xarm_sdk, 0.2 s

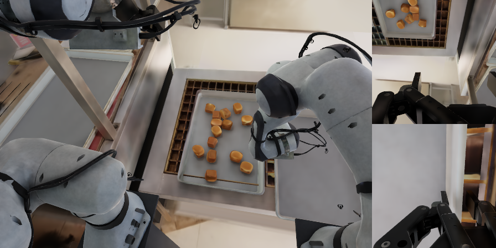R 445 -227 -310, -1 -23 -97, 0 97 -23, 30. L 349 241 397, 46 -2 -89, -3 100 -4, 88. Camera -106 7 719, 54 19 -82, 19 -98 -10
right.set_servo_cartesian([445.2, -227.5, -309.7, -166.8, -0.4, -180.0])
right.set_gripper_position(288)
left.set_servo_cartesian([348.9, 241.1, 396.9, -177.4, 27.4, -176.9])
left.set_gripper_position(850)

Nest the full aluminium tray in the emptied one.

right.set_servo_cartesian([447.1, -228.5, -308.8, -166.8, -0.1, -179.9])
